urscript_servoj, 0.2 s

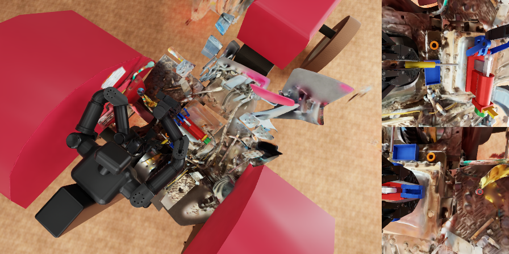R joints -85 -8 89 -80 19 71 98, 499 -12 188, 1 -11 -99, 100 3 1, 32. L joints 79 163 59 -150 141 -47 72, 258 -70 189, 38 -29 -88, -14 -96 25, 16. Camera 324 -289 1586, 12 10 -99, 66 -76 0
servoj([-1.4853, -0.1356, 1.5602, -1.4028, 0.3334, 1.2336, 1.7041]) # right
rq_move(175) # right
servoj([1.3747, 2.8446, 1.0233, -2.6119, 2.4561, -0.8237, 1.2563]) # left
rq_move(215) # left

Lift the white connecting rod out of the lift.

servoj([-1.5393, -0.2443, 1.5329, -1.5201, 0.2441, 1.2454, 1.6654]) # right
rq_move(181) # right
rq_move(255) # left
